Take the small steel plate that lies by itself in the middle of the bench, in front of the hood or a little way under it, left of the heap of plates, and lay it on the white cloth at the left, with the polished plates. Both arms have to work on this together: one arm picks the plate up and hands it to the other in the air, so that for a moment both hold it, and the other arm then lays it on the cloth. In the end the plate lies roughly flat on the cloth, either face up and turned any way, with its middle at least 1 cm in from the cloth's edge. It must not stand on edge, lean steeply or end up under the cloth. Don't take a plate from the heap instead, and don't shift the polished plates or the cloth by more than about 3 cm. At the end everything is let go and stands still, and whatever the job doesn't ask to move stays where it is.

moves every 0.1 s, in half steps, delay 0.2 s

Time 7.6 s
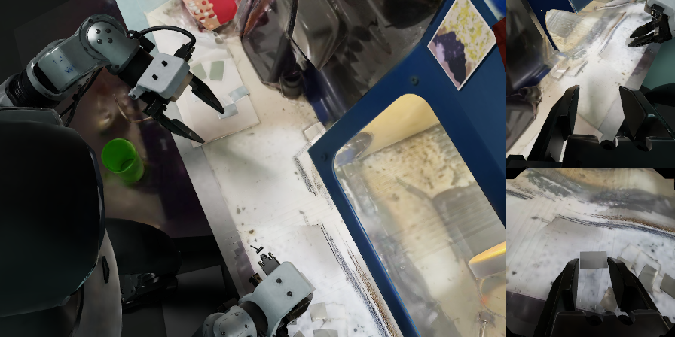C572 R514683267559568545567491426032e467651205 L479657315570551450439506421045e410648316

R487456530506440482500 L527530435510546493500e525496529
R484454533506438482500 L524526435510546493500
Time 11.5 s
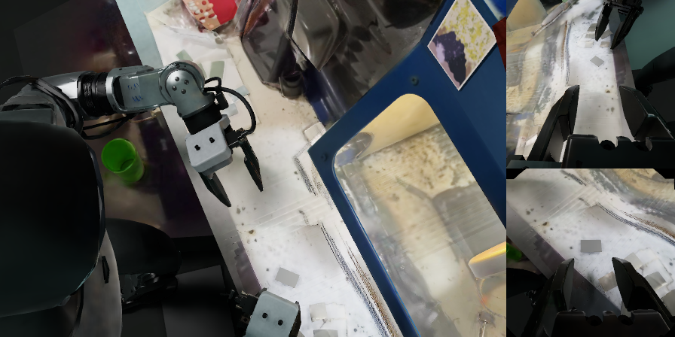C572 R507682263532567567590500457043e469639192 L490666296541553426409520464045e424650324

R504514518
R510528536
R510538536
R510542520
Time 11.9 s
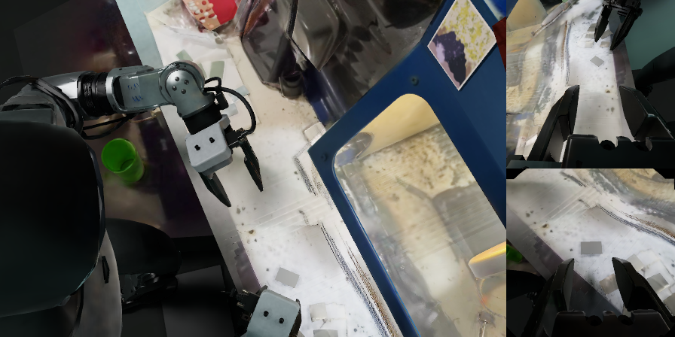C572 R507683267532565569590502457043e469641195 L490666296541553426409520464045e424650324

R505532509
R502522507
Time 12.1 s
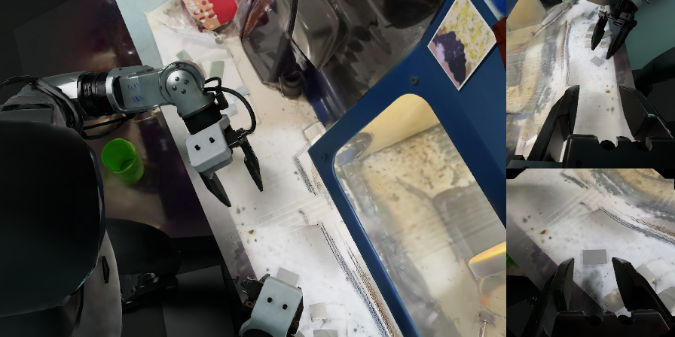C572 R508687269532566568590502456043e470644197 L490666296541553426409520464045e424650324

R500512503
R497510500
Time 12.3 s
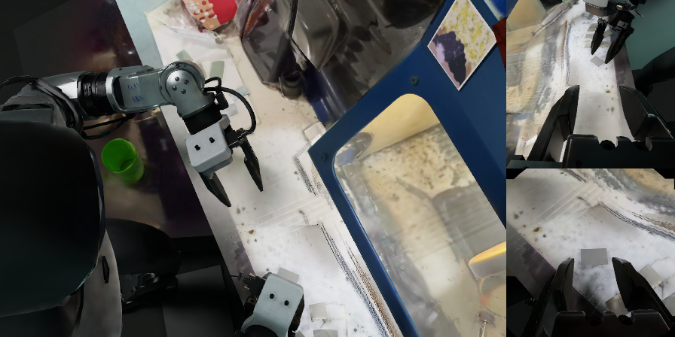C572 R509688270532566568590501456043e470645199 L490666296541553426409520464045e424650324

R497508498
R495508496
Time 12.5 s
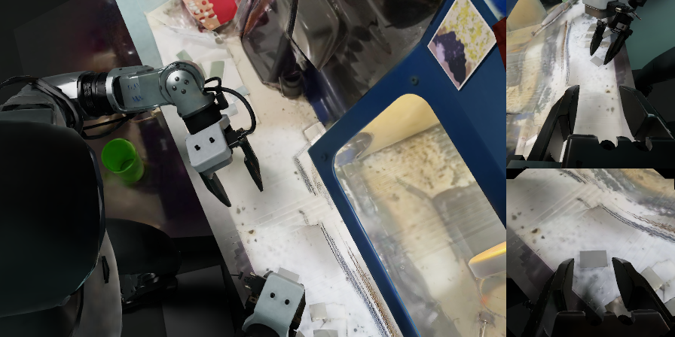C572 R509688270533565568590501456043e470645199 L490666296541553426409520464045e424650324

R495508496
R495508496
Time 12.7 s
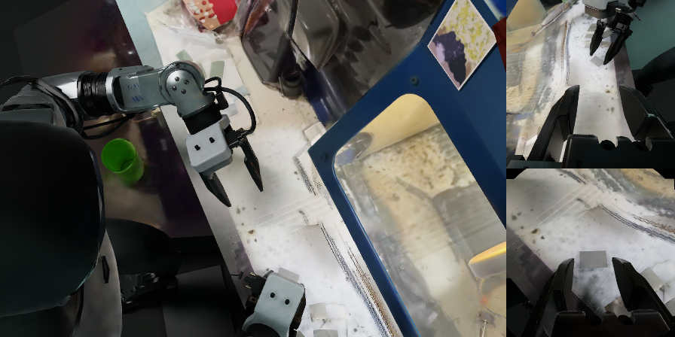C572 R509688270533565568590501456043e470645199 L490666296541553426409520464045e424650324

R495508496
R495508496
R495508496
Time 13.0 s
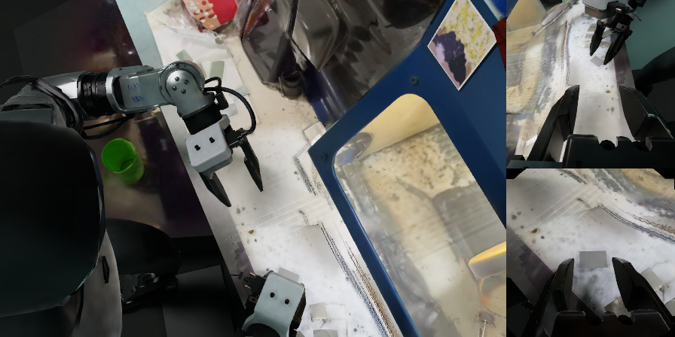C572 R509688270533565568590500457043e470645199 L490666296541553426409520464045e424650324

R497506498
R497506498
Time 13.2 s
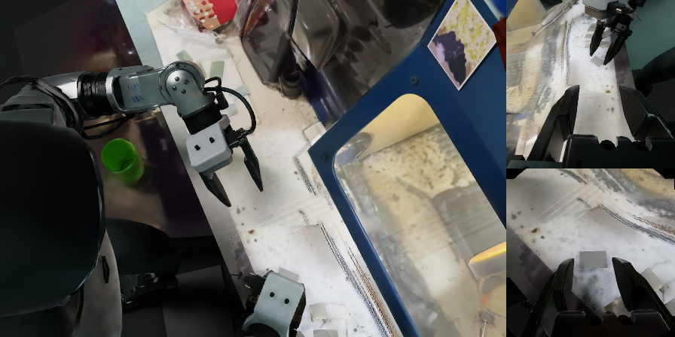C572 R509688270533565568590500457043e470645199 L490666296541553426409520464045e424650324

R497506498
R497506498
R497506498
R495506496
R495506496
R495506496
R495506496498500503494
R495508496498500503494
R495508496498500503488
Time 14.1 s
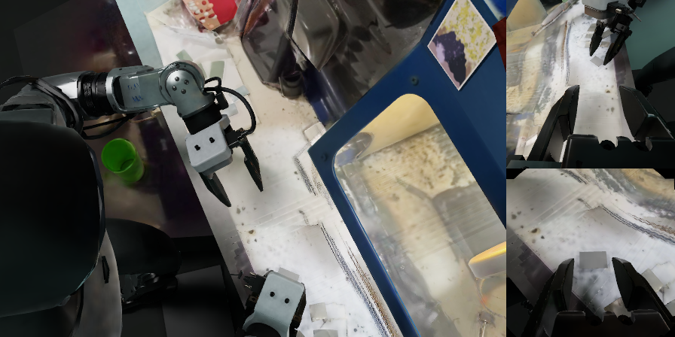C572 R510688270533565568590499457041e471645199 L490666296541553426409520464045e424650324

R494506498498500503488
R494506498499500504488
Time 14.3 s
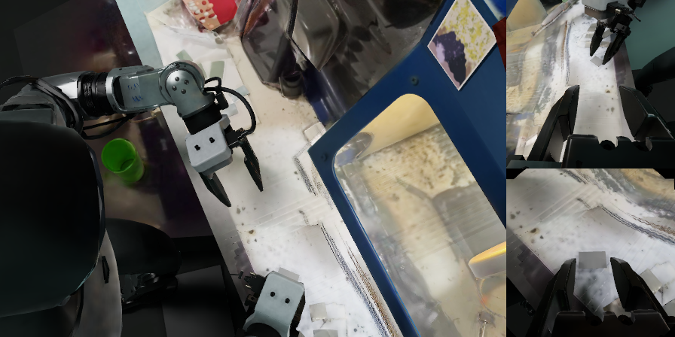C572 R510688270533565568590499457035e471645199 L490666296541553426409520464045e424650324

R494506498499500504488
R495506496499500502494
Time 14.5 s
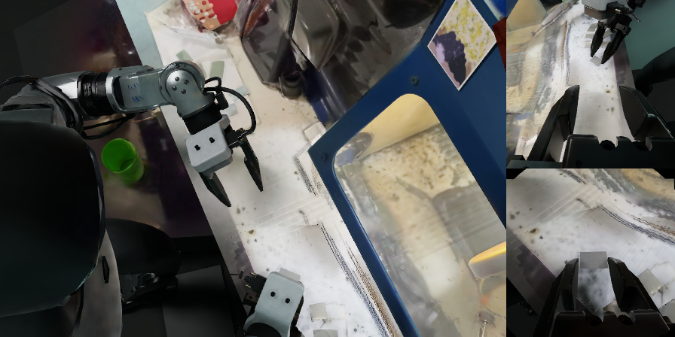C572 R510688270533565568590499457032e471645199 L490666296541553426409520464045e424650324

R495506496499500502494
R495506496499500502494
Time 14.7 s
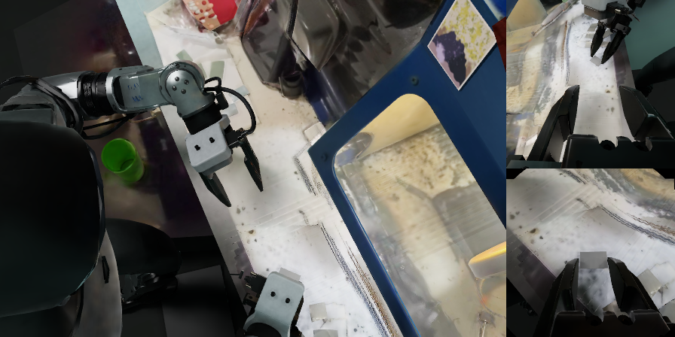C572 R510688270533565568590499457032e471645199 L490666296541553426409520464045e424650324

R496506499499500502504
R494506498
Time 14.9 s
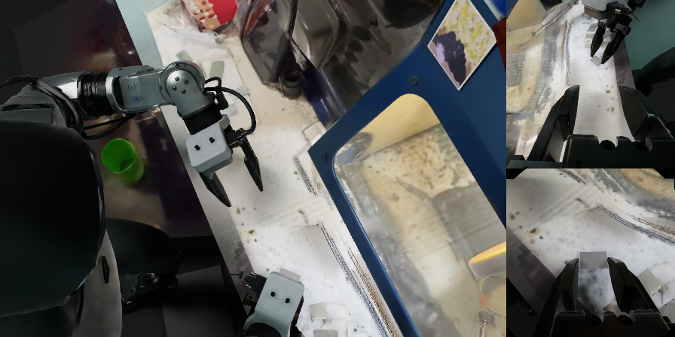C572 R510688270533565568590499457032e471645199 L490666296541553426409520464045e424650325

R495506496
R495504496
R497504498
R495504496
R497504498
R497494498 L501502498502502501500
R497486498 L502506494502504501500
R493470500498492499500 L502508491502508501500
R495452504501486496500 L502512491502508501500
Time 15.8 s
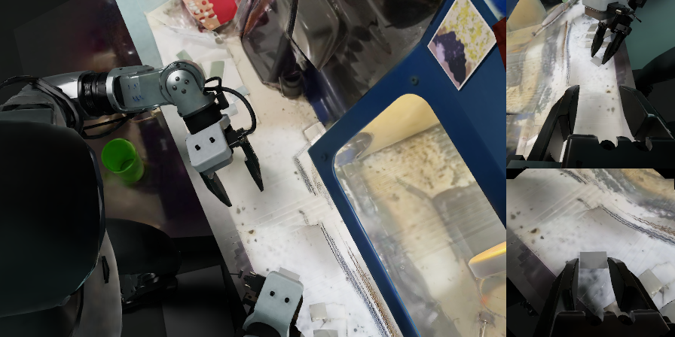C572 R509688270532566568591500457032e471645199 L490665296540553425409521465045e425650325

R493440515504468485500 L502510491503508500500
R496428532510454477500 L502512491503508500500
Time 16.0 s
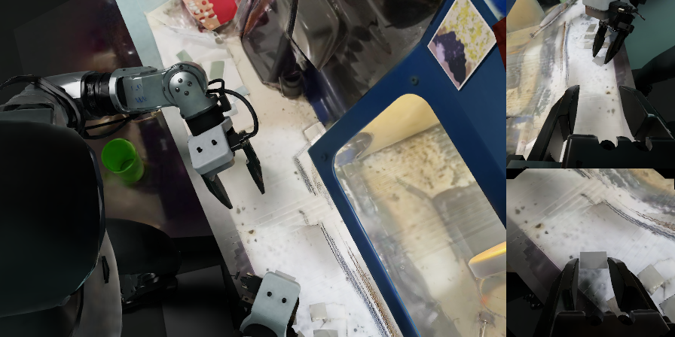C572 R507688268528570566592500461032e471644198 L490666295539553425408521467045e426650325

R491430544509446472500 L502510491503508500500
R482434549509442472500 L502510491502506501500e507494510
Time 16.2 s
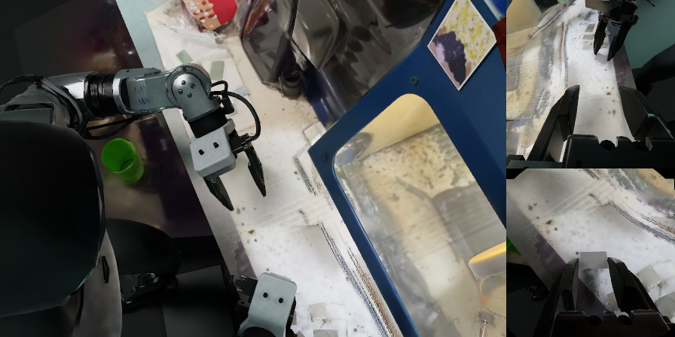C572 R506684270522569569596497472032e474641197 L491667294537554424407521469045e427650325

R472436559509442472500 L500508493502506501500e507492510
R468438564508442470500 L502508494
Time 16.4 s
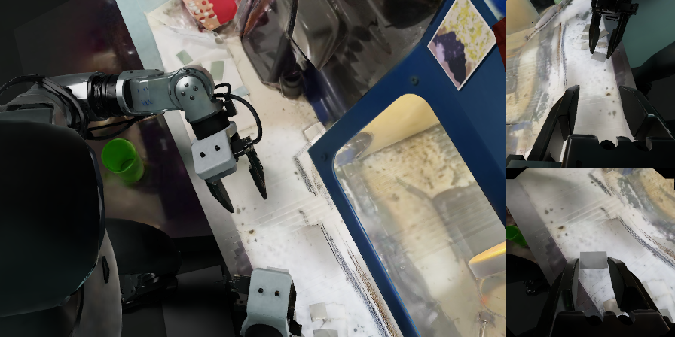C572 R503680274515567572599492488032e477639197 L491668294536554424407522471045e427650326

R466446567508448473500 L505506491498506499500
R467452563507456478500 L503506492
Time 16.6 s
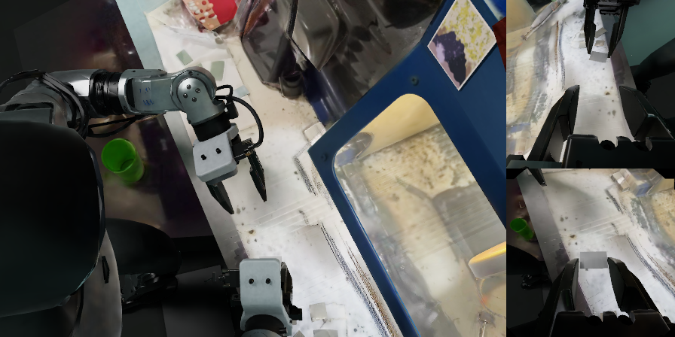C572 R500676278507566574599485505032e481638199 L491668293534555424406521473045e428649326

R480466543508474486500 L502504494
R493474525509486489500 L500504497
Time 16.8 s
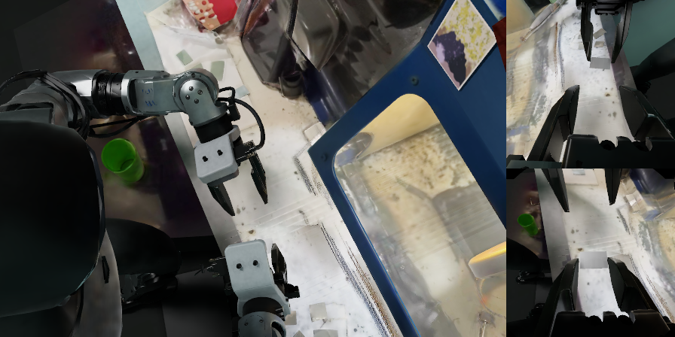C572 R497673284500566575596480518032e484638202 L491669293534554423406522474045e428649326

R502478514509494492500
R506476515510496493500
